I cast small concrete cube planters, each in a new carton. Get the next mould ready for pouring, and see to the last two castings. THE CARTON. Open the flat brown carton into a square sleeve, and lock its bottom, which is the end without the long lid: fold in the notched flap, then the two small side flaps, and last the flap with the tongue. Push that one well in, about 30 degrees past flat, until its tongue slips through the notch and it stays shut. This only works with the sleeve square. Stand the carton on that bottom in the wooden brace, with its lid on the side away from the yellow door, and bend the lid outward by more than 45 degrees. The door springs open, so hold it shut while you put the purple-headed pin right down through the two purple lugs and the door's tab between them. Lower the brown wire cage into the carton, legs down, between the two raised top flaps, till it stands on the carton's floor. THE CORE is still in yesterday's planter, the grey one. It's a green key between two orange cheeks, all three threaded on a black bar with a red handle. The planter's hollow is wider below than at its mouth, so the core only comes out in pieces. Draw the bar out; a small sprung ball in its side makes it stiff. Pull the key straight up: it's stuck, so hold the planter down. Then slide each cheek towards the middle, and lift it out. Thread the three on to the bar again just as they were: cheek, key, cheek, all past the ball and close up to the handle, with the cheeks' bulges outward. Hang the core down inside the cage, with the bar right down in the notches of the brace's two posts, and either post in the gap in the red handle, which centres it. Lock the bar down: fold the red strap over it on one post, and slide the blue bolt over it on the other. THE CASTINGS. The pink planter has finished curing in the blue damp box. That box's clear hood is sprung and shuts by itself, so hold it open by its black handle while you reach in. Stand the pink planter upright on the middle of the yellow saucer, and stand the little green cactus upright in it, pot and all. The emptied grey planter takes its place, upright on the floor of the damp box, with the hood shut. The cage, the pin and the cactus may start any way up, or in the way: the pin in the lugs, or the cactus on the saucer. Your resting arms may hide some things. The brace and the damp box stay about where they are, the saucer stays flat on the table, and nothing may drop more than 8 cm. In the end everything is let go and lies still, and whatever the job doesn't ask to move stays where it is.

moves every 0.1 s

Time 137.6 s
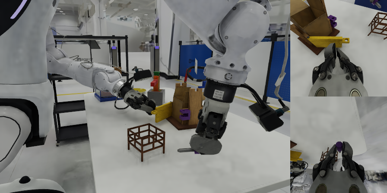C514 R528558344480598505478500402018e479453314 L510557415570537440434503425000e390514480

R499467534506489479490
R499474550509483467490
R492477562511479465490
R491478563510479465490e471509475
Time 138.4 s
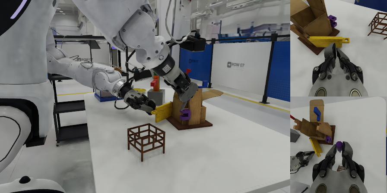C514 R532537387564565540542514410018e463454297 L510557415570537440434503425000e390514480

R489491553508481467490
R492495550508482468490
R499508531504491483490e514524519
R505518516500498497490e509518514
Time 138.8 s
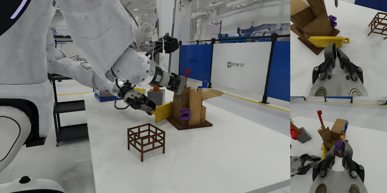C514 R530535404572537558561504421018e469462304 L510557415570537440434503425000e390514480

R512516510
R513517510
R509511505
R504504501
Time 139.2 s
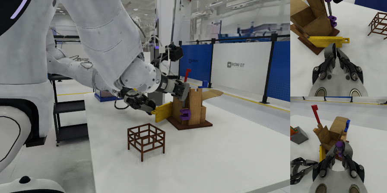C514 R534540408573537558561504421018e472466309 L510557415570537440434503425000e391514479

hold
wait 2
R499501498 L508503495
R499503495 L515506489
R499503496 L518503484
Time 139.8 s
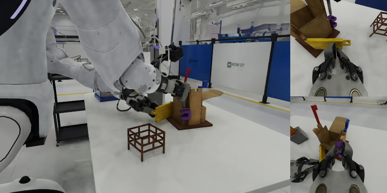C514 R534541407573537558561504421018e472466309 L514559412571537440434502425000e394514477

R499503497 L519499482
R499502499 L520497484
L521497485
L515497491
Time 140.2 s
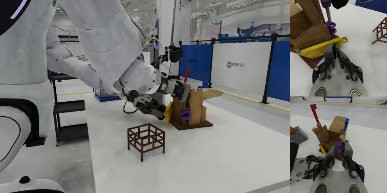C514 R534541407573537558561504421018e472466309 L521559407570537440434502425000e402512472

L514497494
L514498497
L514498497
L512497498
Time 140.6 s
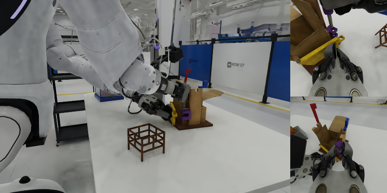C514 R534541407573537558561504421018e472466309 L525559405570537440434502425000e407510470

L511498499
L510498500
L509498500
L509498500
